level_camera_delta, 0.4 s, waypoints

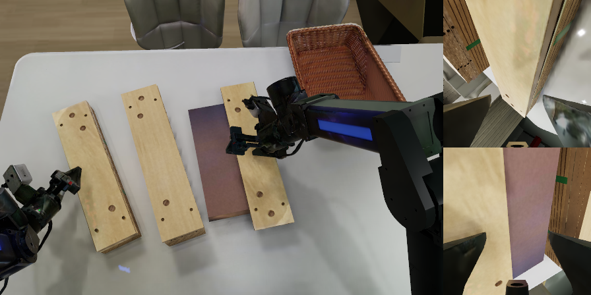R 48 697 285, -55 83 3, -83 -54 -15, 75. L -348 717 228, 17 57 80, -69 65 -32, 66. Camera 800, 0 92 39, 100 0 0

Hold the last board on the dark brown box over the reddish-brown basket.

R577495474495500535501 L508511505493498509501
